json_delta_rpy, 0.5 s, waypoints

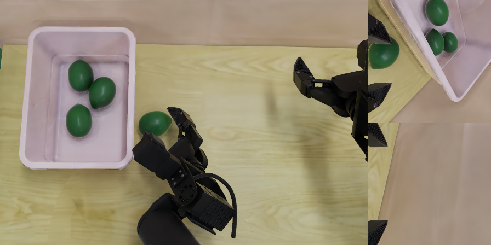R 477 -228 190, 79 12 -60, 16 -99 1, 108. L 376 89 83, 71 31 -64, 61 -72 33, 65. Camera 178 50 971, 22 -1 -98, -4 -100 0

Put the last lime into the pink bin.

{"left": {"position": {"x": -4.4, "y": 4.7, "z": -8.0}, "rotation": {"roll": 0.5, "pitch": 2.3, "yaw": 1.7}}}
